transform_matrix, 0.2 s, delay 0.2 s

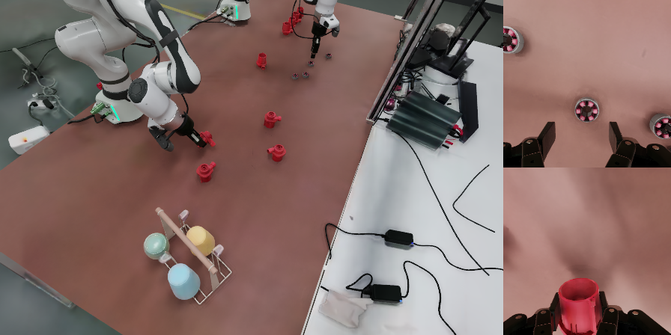R 393 -548 59, 20 40 -90, -91 42 -2, 46. L 579 283 71, -1 1 -100, 29 -96 -1, 60. Camera 853 -1126 859, -22 56 -80, 89 44 6
right matrix: -0.371 -0.906 0.202 0.393 -0.815 0.422 0.397 -0.548 -0.445 -0.017 -0.895 0.059; gripper: 0.046
left matrix: 0.956 0.294 -0.013 0.579 0.294 -0.956 0.006 0.283 -0.011 -0.010 -1.000 0.071; gripper: 0.060

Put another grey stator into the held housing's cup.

right matrix: -0.048 -0.926 0.374 0.389 -0.869 0.224 0.441 -0.509 -0.492 -0.304 -0.816 0.111; gripper: 0.006
left matrix: 0.956 0.295 -0.002 0.584 0.295 -0.956 -0.001 0.280 -0.002 0.000 -1.000 0.024
